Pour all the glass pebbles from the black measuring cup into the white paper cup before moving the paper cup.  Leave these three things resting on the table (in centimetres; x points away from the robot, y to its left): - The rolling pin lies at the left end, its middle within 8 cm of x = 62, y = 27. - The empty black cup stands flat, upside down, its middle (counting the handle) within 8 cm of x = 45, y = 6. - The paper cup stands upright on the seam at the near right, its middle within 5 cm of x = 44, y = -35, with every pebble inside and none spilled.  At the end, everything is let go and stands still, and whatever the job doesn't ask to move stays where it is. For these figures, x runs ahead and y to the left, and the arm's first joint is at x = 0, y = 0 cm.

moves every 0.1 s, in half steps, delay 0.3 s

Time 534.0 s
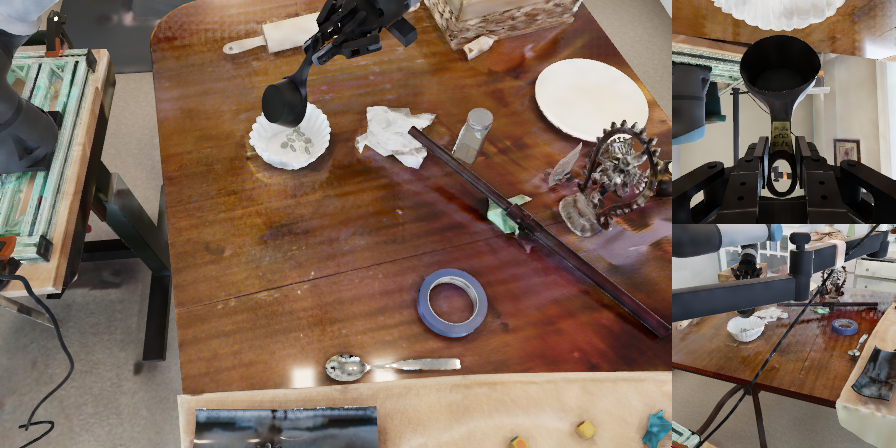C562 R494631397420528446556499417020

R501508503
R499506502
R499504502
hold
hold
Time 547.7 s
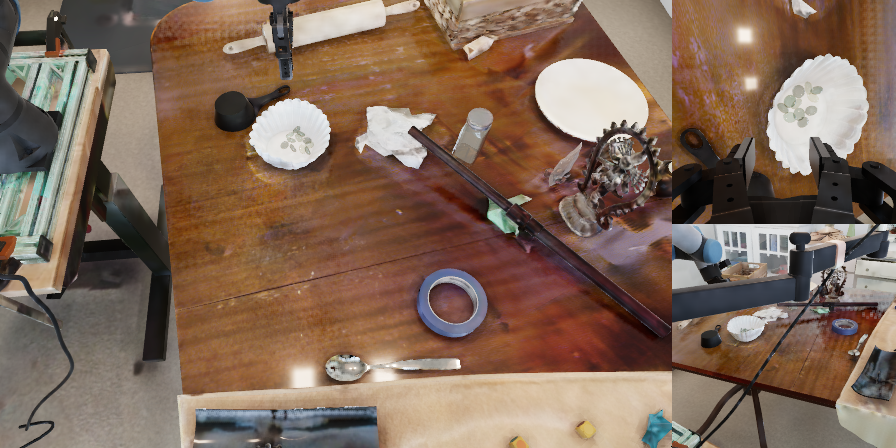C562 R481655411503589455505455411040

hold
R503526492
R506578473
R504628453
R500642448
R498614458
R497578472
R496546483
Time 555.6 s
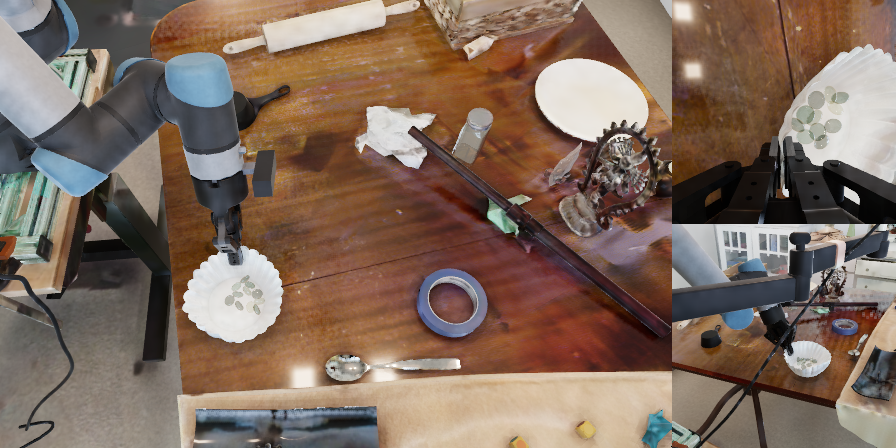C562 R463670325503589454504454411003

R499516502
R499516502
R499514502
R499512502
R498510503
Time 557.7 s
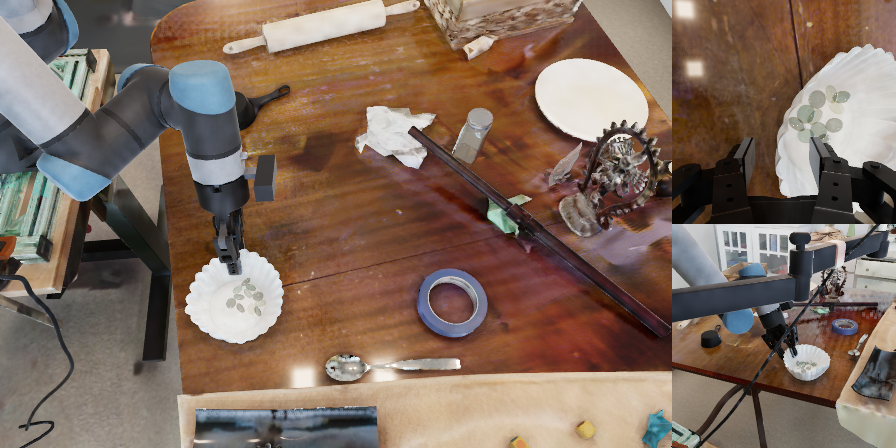C562 R463674326502589455505455411041

R500462514
R500458512
R501456510
R501460506
R502456504
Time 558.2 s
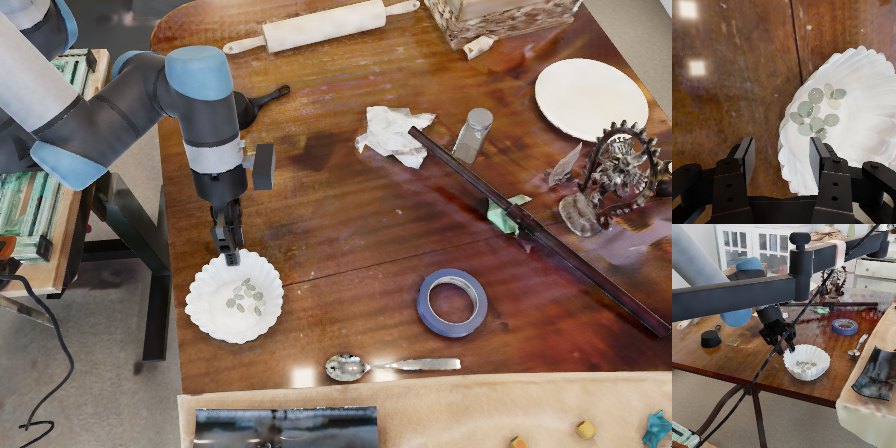C562 R462669328502589455505455411041

R503452502
R502456501
R503452499
R503450499
R504456498
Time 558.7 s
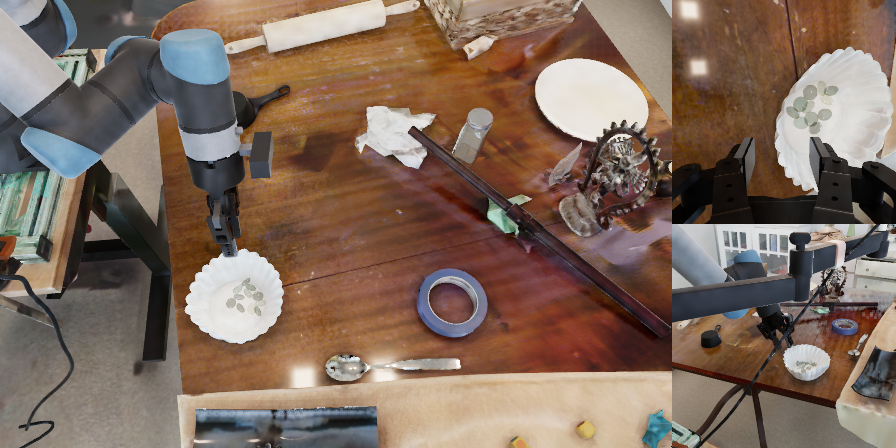C562 R462664329502590456506456411041

R504464498
R502474497
R502482497
R502486497
R502490497
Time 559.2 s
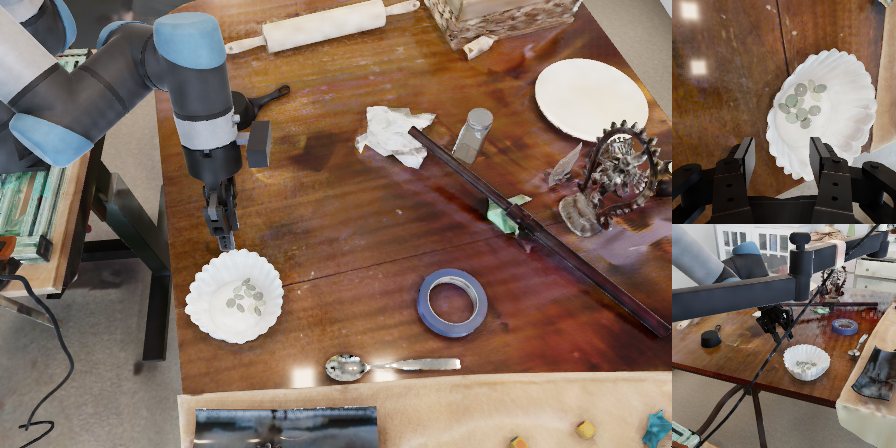C562 R462659330502590456506456411041

R502490497
R502492497
R502494497
R501496498
hold
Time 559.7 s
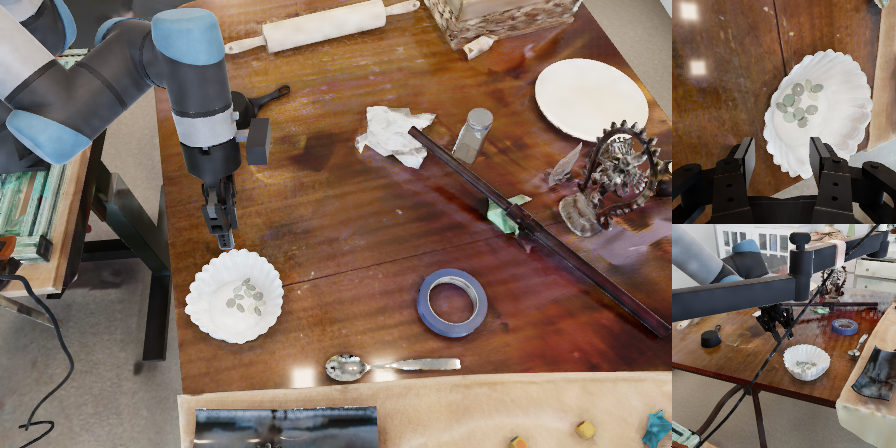C562 R462658330502589455505455411041

hold
hold
hold
hold
hold
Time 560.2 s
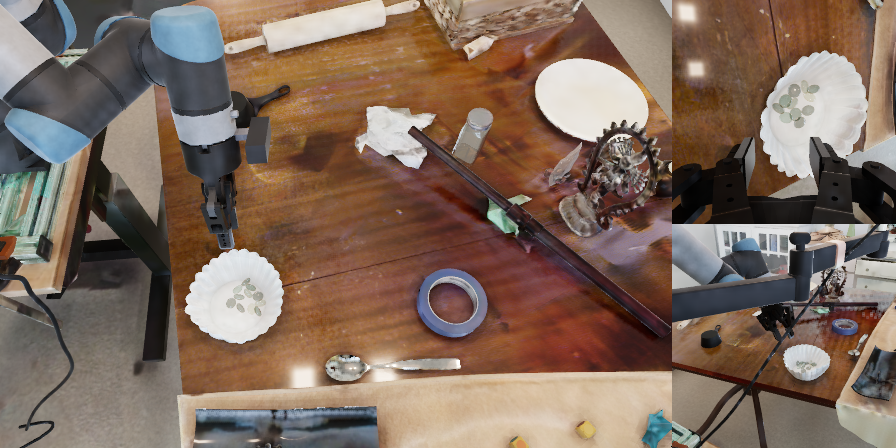C562 R462657329502589455505455411041

hold
hold
hold
hold
hold
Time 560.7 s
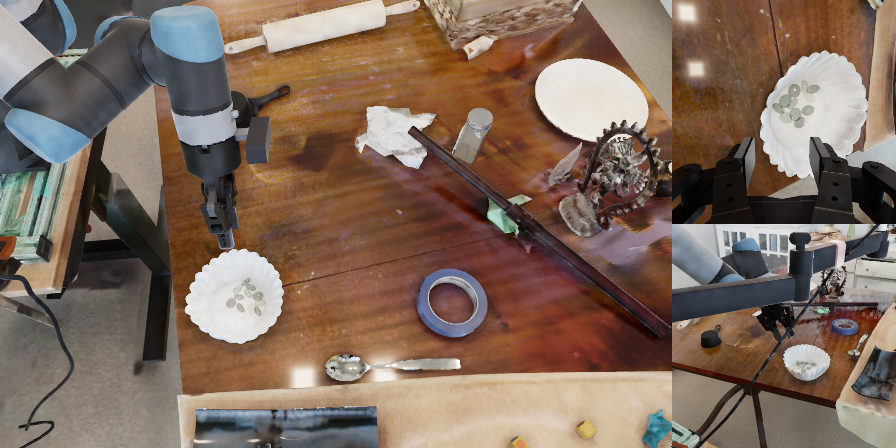C562 R462657329502589455505455411041

hold
hold
hold
hold
hold
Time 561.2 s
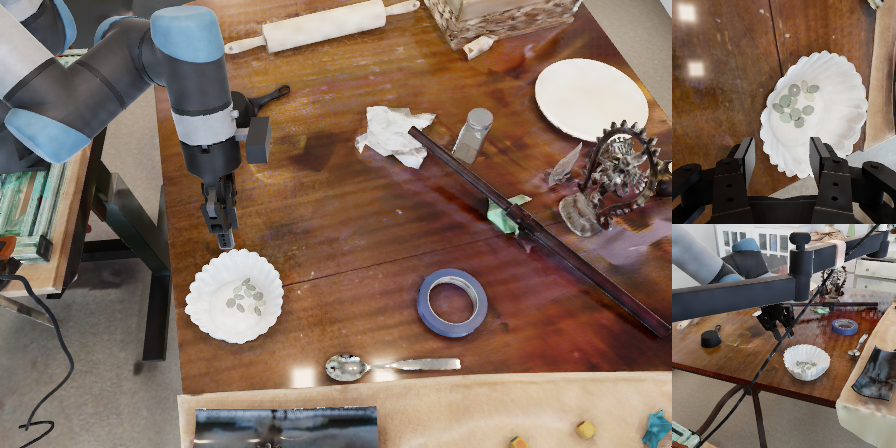C562 R462657329502589455505455411041

done
